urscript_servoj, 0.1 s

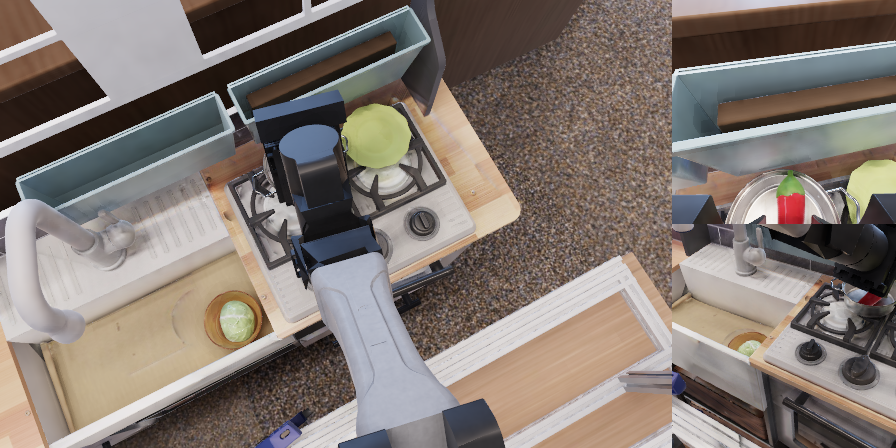R joints -11 91 46 10 1 1, 408 -78 56, 81 -17 -57, -20 -98 0, 38. Camera 154 9 746, 22 -12 -97, -45 -89 1
servoj([-0.1846, 1.5869, 0.8017, 0.1827, 0.0152, 0.0098])
rq_move(123)

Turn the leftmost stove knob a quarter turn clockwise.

servoj([-0.1875, 1.4559, 1.0077, -0.2618, -0.0353, -0.0614])
rq_move(140)
